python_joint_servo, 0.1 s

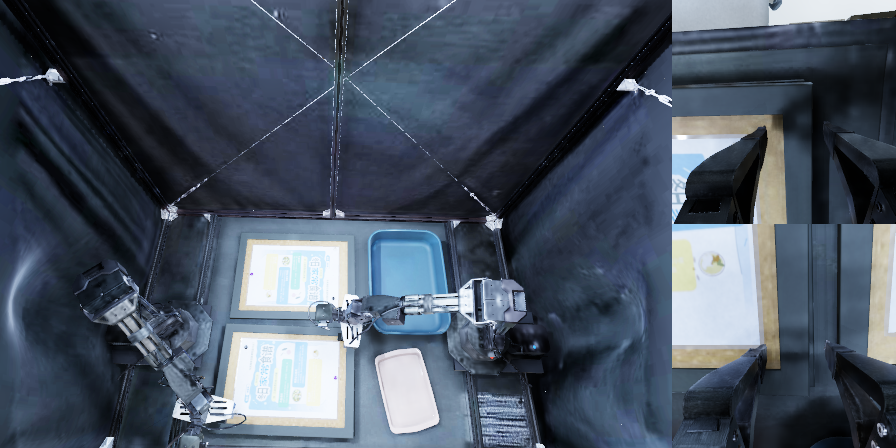R joints -5 12 21 10 38 -11, 16 -32 51, -7 32 -95, 100 -3 -9, 44. L joints -50 -11 52 -12 35 49, -229 313 51, -27 -5 -96, 1 100 -6, 45. Camera -211 11 1238, 44 -2 -90, 2 -100 3
right.servo_j([-0.095, 0.208, 0.375, 0.183, 0.657, -0.185])
right.gripper.move(0.044)
left.servo_j([-0.871, -0.185, 0.904, -0.214, 0.612, 0.855])
left.gripper.move(0.045)

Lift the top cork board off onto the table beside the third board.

right.servo_j([-0.096, 0.232, 0.405, 0.189, 0.627, -0.193])
left.servo_j([-0.867, -0.172, 0.949, -0.225, 0.580, 0.869])
left.gripper.move(0.044)
